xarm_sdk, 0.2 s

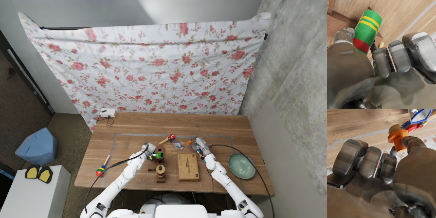R 631 -152 101, 33 64 -69, -89 45 0, 14, tips -52 -152 231, -54 -177 233, -29 -144 135, -8 -146 131, 11 -151 124. L 488 142 144, 3 16 -99, 100 -9 1, 35, tips -68 146 223, -72 195 225, -32 151 125, -12 153 123, 9 160 116. Camera -103 62 1332, 67 0 -75, 0 -100 0
right.set_servo_cartesian([630.9, -152.0, 101.4, -179.6, 46.0, -116.6])
right.set_gripper_position(124)
right.move_thumb(-52.1, -151.9, 230.8)
right.move_index(-53.5, -177.1, 233.5)
right.move_middle(-29.0, -143.7, 134.6)
right.move_ring(-7.6, -146.0, 130.7)
right.move_little(11.2, -151.4, 124.0)
left.set_servo_cartesian([488.3, 142.2, 144.2, 179.3, -9.2, 85.1])
left.set_gripper_position(311)
left.move_thumb(-68.1, 145.6, 223.2)
left.move_index(-72.1, 195.0, 224.9)
left.move_middle(-31.8, 150.9, 125.4)
left.move_ring(-11.9, 153.3, 122.9)
left.move_little(8.8, 160.2, 115.8)

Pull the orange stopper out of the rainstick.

right.set_servo_cartesian([652.5, -171.9, 81.7, -178.0, 41.5, -115.5])
right.set_gripper_position(0)
right.move_thumb(-52.1, -151.8, 230.8)
right.move_index(-53.2, -176.3, 233.2)
left.set_servo_cartesian([488.3, 142.5, 144.2, 179.3, -9.2, 85.1])
left.set_gripper_position(0)
left.move_thumb(-68.4, 145.0, 223.4)
left.move_index(-72.1, 194.9, 224.9)
